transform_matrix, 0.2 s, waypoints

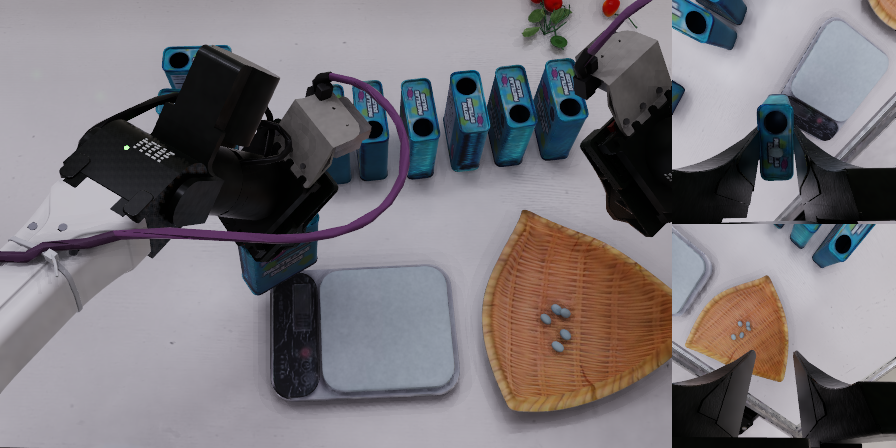R 315 -219 202, 37 32 -87, 70 -71 4, 43. L 296 101 160, 30 -46 -84, -81 -59 4, 35. Camera 1 13 855, 39 5 -92, 4 -100 -4
right matrix: 0.608 0.702 0.370 0.315 0.628 -0.711 0.317 -0.219 0.486 0.040 -0.873 0.202; gripper: 0.043
left matrix: 0.509 -0.808 0.297 0.296 -0.666 -0.588 -0.458 0.101 0.545 0.035 -0.838 0.160; gripper: 0.035

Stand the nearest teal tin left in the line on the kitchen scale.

right matrix: 0.602 0.744 0.290 0.300 0.659 -0.668 0.346 -0.219 0.451 -0.017 -0.892 0.194
left matrix: 0.739 -0.337 0.583 0.269 -0.275 -0.941 -0.196 0.046 0.614 -0.015 -0.789 0.181; gripper: 0.025
